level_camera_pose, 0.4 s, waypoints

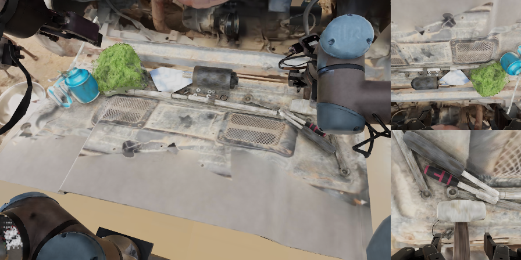R 234 656 444, 9 94 32, -96 0 28, 62. L -263 342 383, 14 88 44, -95 0 30, 87. Camera 787, -12 88 46, 99 13 0
R558664361509594532404500528062 L434586346514588544405500530087

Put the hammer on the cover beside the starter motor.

R559672363508594532403500525051
